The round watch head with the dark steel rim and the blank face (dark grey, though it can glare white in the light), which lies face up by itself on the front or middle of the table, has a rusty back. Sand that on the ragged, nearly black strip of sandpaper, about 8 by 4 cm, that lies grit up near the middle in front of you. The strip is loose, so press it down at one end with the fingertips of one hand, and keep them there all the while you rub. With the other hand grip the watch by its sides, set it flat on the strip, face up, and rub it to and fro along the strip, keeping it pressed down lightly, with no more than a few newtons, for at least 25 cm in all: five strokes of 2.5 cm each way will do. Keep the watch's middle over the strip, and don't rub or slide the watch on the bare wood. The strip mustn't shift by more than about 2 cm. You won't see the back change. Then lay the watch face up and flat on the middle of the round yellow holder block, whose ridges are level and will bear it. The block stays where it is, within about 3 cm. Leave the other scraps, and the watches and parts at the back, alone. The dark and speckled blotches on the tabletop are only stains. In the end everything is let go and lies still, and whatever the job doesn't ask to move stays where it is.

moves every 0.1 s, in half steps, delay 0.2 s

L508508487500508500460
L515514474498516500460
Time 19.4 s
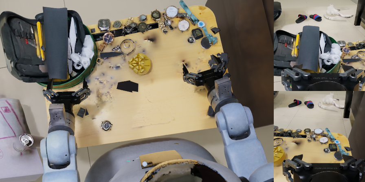C579 R550805338478561576596499529103e587749193 L442804321496560580600503504104e456749170

L525528449496526501467e418458460
L532530436498532502486e405446456
L542540419494540501500
L547540413494542499500
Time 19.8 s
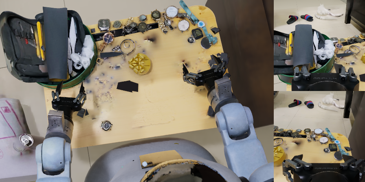C579 R550805338478561576596499529103e587749193 L446806315507560580599503489063e446744166

L543542413494542501500
L541544410494542501500
L543544415494542501500
L543550415494542501500
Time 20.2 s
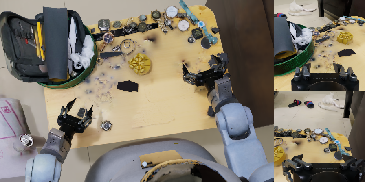C579 R550805338478561576596499529103e587749193 L456813298530562572591502459061e431732160

L539550428496538501500
L532550437496534501500
L523544461496522500500
L513542475498510500500
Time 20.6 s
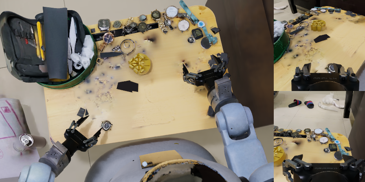C579 R550805338478561576596499529103e587749193 L465822283549564559576502435061e421727161

L510530487
L507522495
L504510500
L502504500
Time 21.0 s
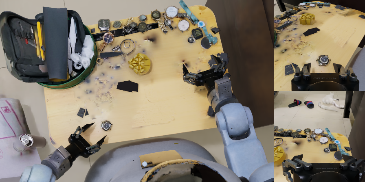C579 R550805338478561576596499529103e587749193 L468829278554565554571501429061e419728163

hold
hold
L509502505
L515502510
L522504515
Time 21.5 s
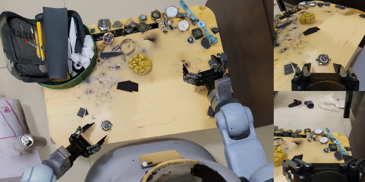C579 R550805338478561576596499529103e587749193 L468829278554565554571501429061e419729163

L526508519
L520512517
L511516511
L503514504
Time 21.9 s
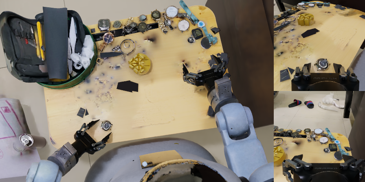C579 R550805338478561576596499529103e587749193 L473831282554564554571501429061e421732165

L502510500
L502504500
hold
hold
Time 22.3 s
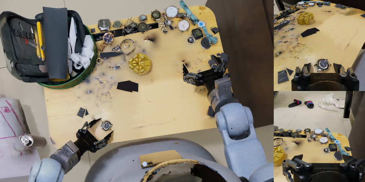C579 R550805338478561576596499529103e587749193 L473833282554564554571501429061e422733166

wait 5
L502498500
L504492500
L504492500
L502494500
hold
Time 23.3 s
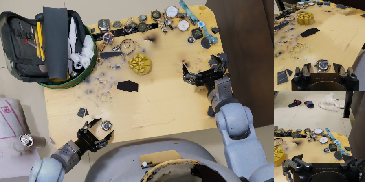C579 R550805338478561576596499529103e587749193 L474832283554565554571501429061e422734166

hold
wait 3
R487506492500494500460 L498498502500500500462
R475510487500488500460 L498498502500500500462
R459518475498478498460e566486516 L500500500500500500473
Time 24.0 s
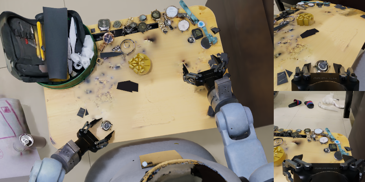C579 R549805338477561576596499530099e589748193 L474832283554565554571501429056e422733166

R446522467498472498460e580484524 L500500500500500500479
R437526460498468498460 L500500500500500500479
R429524457498466500460 L500500500500500500479
R431524457498464500466 L505486511
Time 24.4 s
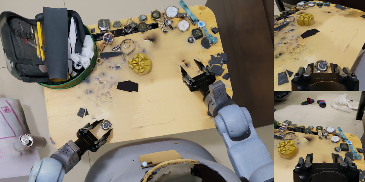C579 R538809332463562570588499548035e600746197 L474832283554565554571501429044e422733166

R431524459498464498479 L507470521
R432526461498464498494 L517464555500502500490
R430526461498464500500 L524468582502504500490
R434530464498466498500 L535474607504506499490
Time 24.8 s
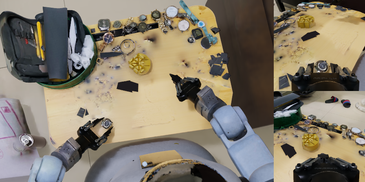C579 R525813324449562559575499566000e607745202 L475829285553566553571500429044e422735168

R432534463498466498500 L540488612
R439536470498468498500 L533500605502504500490
R450538478498472498500 L531508591
R465534490500484500500 L522516567500504500490
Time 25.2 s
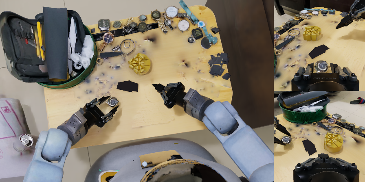C579 R510819316436563543556499583000e610747212 L481825305555565552568501427044e423744181

R476532497 L520518551
R484524496 L508520529
R490516499 L508516513
R498508502 L504510502
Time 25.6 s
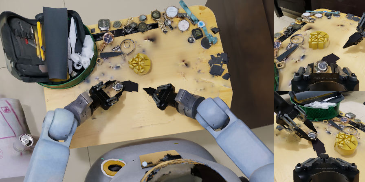C579 R503826314432564537547500588000e608750218 L485828319556565551567501426044e426751194

L504502500
hold
hold
hold
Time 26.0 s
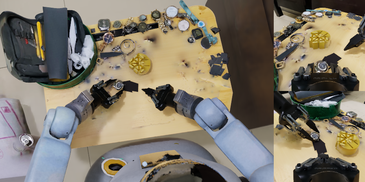C579 R502827314432564537547500588000e607751219 L485829319556565551567501426044e427752195

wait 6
R487500506
R479502509
R481504510
R489510507
R489508505
R490506503
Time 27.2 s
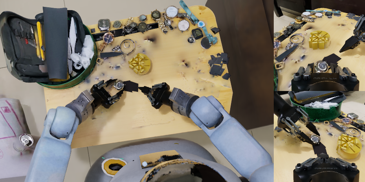C579 R499827316432563537547499588000e605752220 L485829319556565551567501426044e427752195

R494508501
R498514502
R500520500
R502516500
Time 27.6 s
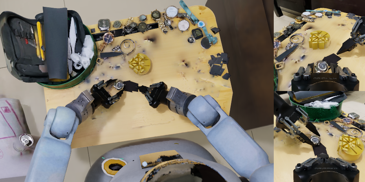C579 R497829316432564537547499588000e603753221 L485829319556565551567501426044e427752195

R502510498
R502506500
R502506498
R502508498
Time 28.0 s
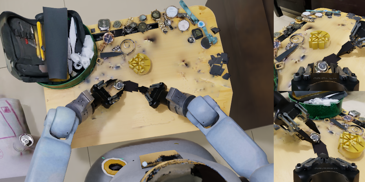C579 R497831316432564537547499588000e602754221 L485829319556565551567501426044e427752195

R502506498
R504506497
R504508497
R504508497
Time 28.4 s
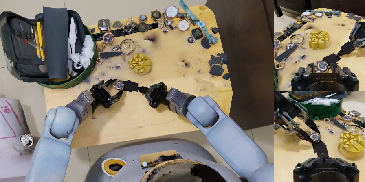C579 R497832316432563537547499588000e602754222 L485829319556565551567501426044e427752195

R506510497
R506510497
R507510495
R507510495
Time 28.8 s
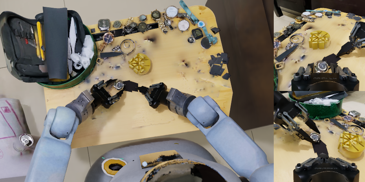C579 R497832317431563537547499588000e602754222 L485829319556565551567501426044e427752195

R507510495 L498504500
R507510495 L496510498
R507510495 L496514498
R507512495 L498514498
R507510495 L514512500
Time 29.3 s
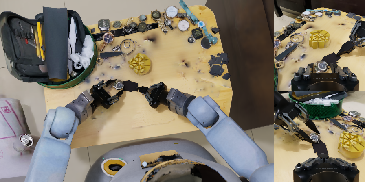C579 R497832317431563537547499588000e602754222 L485830319556565551567501426044e427752195

R507510495 L527510495
R507510495 L535508490
R507510495 L536506488
R507508495 L507504489
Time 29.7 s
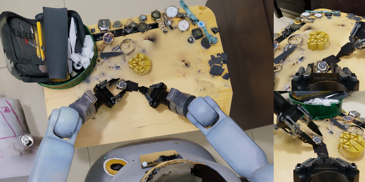C579 R497832317431563537547499588000e602754222 L489831320556564552567502426044e429753196

R507508495 L475504493
R506508497 L452506498
R506508497 L447508501
R507508495 L482510500
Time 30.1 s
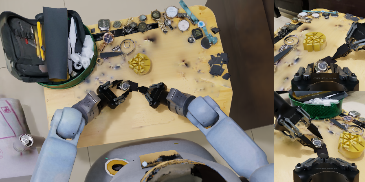C579 R497832317431563537547499588000e602754222 L489831319557564551566501425044e429753196

R506508497 L514510498
R504508497 L535508492
R504508497 L542508489
R504506497 L509508489
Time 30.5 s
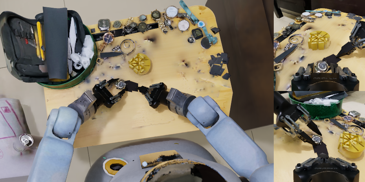C579 R497832317431563537547499588000e602754222 L489831320556564552567502426044e428753196

R504506497 L475506491
R504506497 L452506496
R504506497 L448508499
R504506497 L482508498
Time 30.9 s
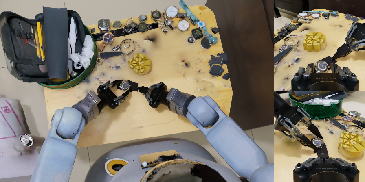C579 R497832317432563537547499588000e602754222 L488831319557564551566501425044e429753196

R504506497 L514508498
R504506497 L535506494
R504506497 L544504489
R504506497 L509506491
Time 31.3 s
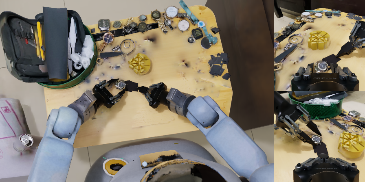C579 R497832317432563537547499588000e602754222 L489831319556564552567501426044e428753196

R504506497 L474508495
R504506497 L452510500
R504506497 L445510501
R504506497 L480510498
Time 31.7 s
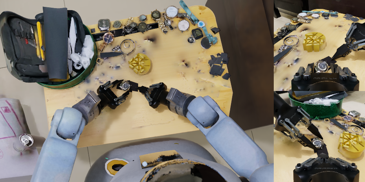C579 R497832317432563537547499588000e602754222 L490831319557564551566501425044e429753196

R504506497 L513510496
R504506497 L533510492
R504504497 L542510487
R504504497 L507510489
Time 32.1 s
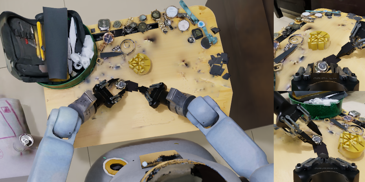C579 R497832317432563537547499588000e602754222 L488831320556564552567502426044e428753196

R504506497 L475508491
R504506497 L452508494
R504506497 L446508499
R504506497 L482508498
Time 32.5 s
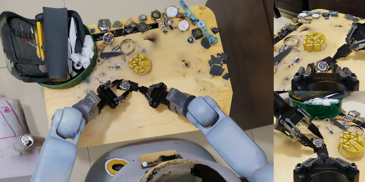C579 R497832317432563537547499588000e602754222 L489831319557564551566501425044e429753196

R504506497 L513510496
R504506497 L535508492
R504506497 L542508489
R504506497 L509506489
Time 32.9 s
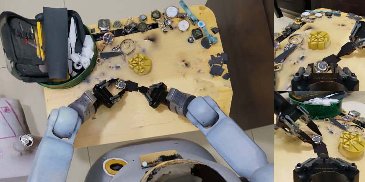C579 R497832317432563537547499588000e602754222 L488831320556564552567502426044e428753196

R504506497 L475506493
R504506497 L452508496
R504506497 L448508499
R504506497 L480508499
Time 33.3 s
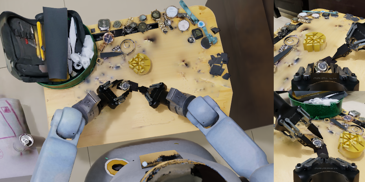C579 R497832317432563537547499588000e602754222 L490831319557564551566501425044e429753196

R504506497 L512508498
R504506497 L535506494
R504506497 L544504489
R504504497 L509502491
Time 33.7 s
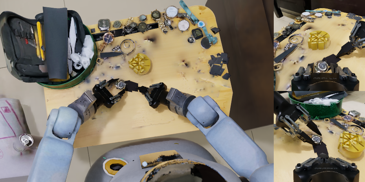C579 R497832317432563537547499588000e602754222 L488831320556564552567501426044e428753196

R504504497 L474502495
R504504497 L452502500
R504504497 L449506502
R504504497 L484510500
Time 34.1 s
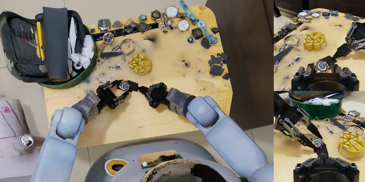C579 R497832317432563537547499588000e602754222 L489831318557564551566500425044e429753196

R504504497 L516512498
R504504497 L537510495
R504504497 L542508489
R504504497 L524506489
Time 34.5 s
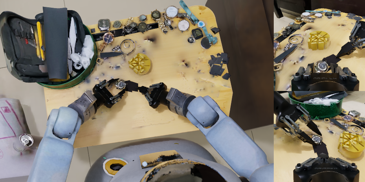C579 R497832317432563537547499588000e602754222 L488831320556564552567502426044e428753196

R502504496 L495506491
R502504496 L474506495
R504504497 L468506496
R502504496 L476506497
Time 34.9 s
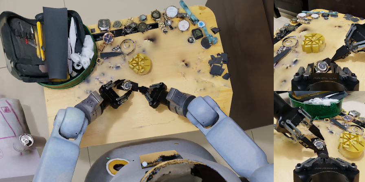C579 R497832317432563537547499588000e602754222 L492831319557564551566501425044e430753196

R502504498 L480508498
R502504498 L478508497
R502502498 L474508497
R502502498 L474508499
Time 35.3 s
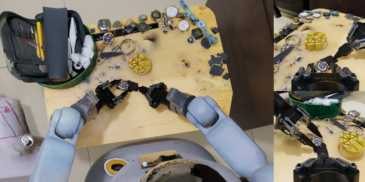C579 R497832317432563537547499588000e602754222 L489831319557564551566501425044e429753196

R502502498 L474508499
L478508497
L482508498
L488506497
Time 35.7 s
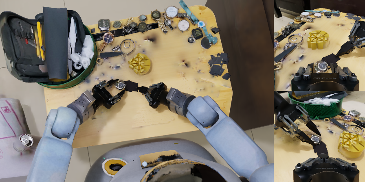C579 R497832316432563537547499588000e602754222 L486831319557564551566501425044e427752196

L488506497
L488506497
L500500500500500500490
L500500500
hold
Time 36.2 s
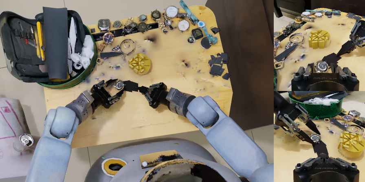C579 R497832316432563537547499588000e602753221 L485831319557564551566501425044e427752196

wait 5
R504482499 L505480505
R506464499 L511460511500496500490
R517436512502516500500 L535444541502488500490
R525414523502530502500 L559440564502482500490
R541414525501534504500 L575450574502482498490
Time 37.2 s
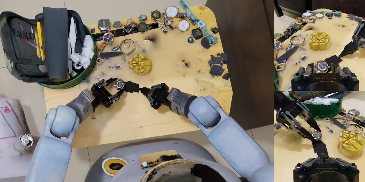C579 R501828317436566539552499586000e603752218 L487827322553566553570501429044e430753197

R564422536504536502500 L573468574502482498490
R570444537504534502500 L559490558502488498490
R564458536504530502500 L547504544502494498490
R553474529502524502500 L523514527
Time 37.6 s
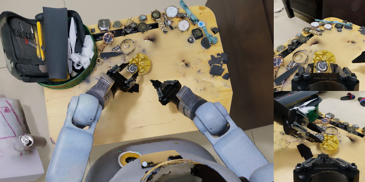C579 R514815322447565554571499570000e602750207 L500821335547565559578501438044e440758203

R541480525502518502500 L518514516e491502523
R526486517502512502500 L507510509e480498518
R514488514502508502500 L503504504
R503488508e508498503
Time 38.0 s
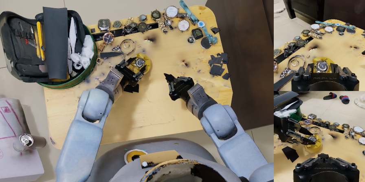C579 R523813326456566561580499560000e601748202 L504824339546565560579501439044e443760207

R499488508e511498505
R495490505
R495490505
R495490505
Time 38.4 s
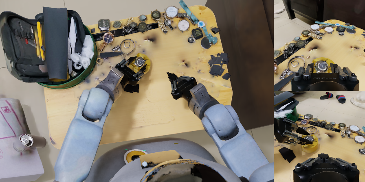C579 R524813327457566562581499558000e601748201 L504824340546565560579501439044e442760208

R495490505
R497490506
R498494504
hold
hold
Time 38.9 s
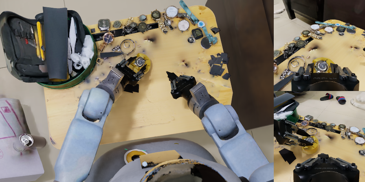C579 R524812327456565562581499558000e601748202 L504824340546565560579501439044e442760208

hold
R500500500500500500540 L500500498500500500527
R500500500500500500540 L500500498500500500527
R500500500500500500540 L500498500500500500522
R500500500500500500523 L500492504502500500506
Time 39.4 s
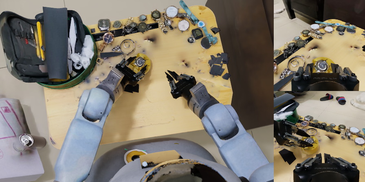C579 R524812327456565562581499558028e601748202 L504825339546565560579501439064e442760208

R500500500500500500510 L498476502e475494503
Re515496508 L496460498e468492500
Re517496508 L488446486
L483436476
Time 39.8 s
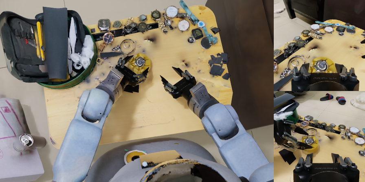C579 R524812327456565562581500558050e601748202 L503822339546565560579501439070e440759207

L479446473
L483458478
L490472485
L493482491
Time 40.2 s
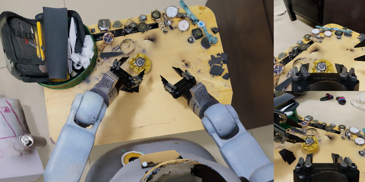C579 R524812327456565562581499558050e603748203 L499811334546565560579501439070e434757203

L498490498
L498496500
hold
hold
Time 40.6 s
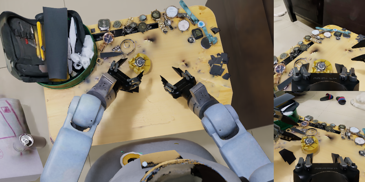C579 R524812327456565562581499558050e603748203 L499810333546565561579501439070e433756201

hold
hold
hold
hold
